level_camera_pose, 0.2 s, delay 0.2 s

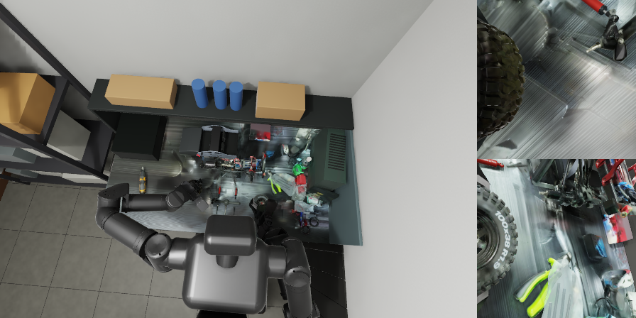R 146 1281 193, 0 66 75, 96 21 -18, 95. L -240 1290 269, -8 95 29, -76 13 -64, 93. Camera 1357, 1 95 32, 100 -2 0
R536820298500566575596521482095 L440822317492595529424513436093

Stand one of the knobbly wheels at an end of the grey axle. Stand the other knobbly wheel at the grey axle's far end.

R533821298491574566586539467054 L443823315511597522434524428052
